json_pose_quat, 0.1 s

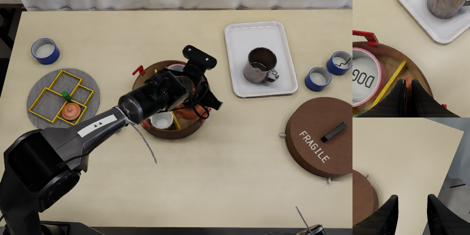R 94 -475 243, 32 -65 -69, -89 -46 2, 31. L 382 -53 138, 47 -32 -82, -56 -83 0, 8. Camera 8 -16 849, 37 3 -93, 3 -100 -1
{"right": {"position": [0.094, -0.475, 0.243], "rotation": [0.212, 0.788, -0.473, 0.332], "gripper": 0.031}, "left": {"position": [0.382, -0.053, 0.138], "rotation": [0.087, 0.912, -0.281, 0.285], "gripper": 0.008}}

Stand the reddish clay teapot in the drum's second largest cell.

{"left": {"position": [0.397, -0.057, 0.126], "rotation": [0.087, 0.915, -0.274, 0.285], "gripper": 0.000}}
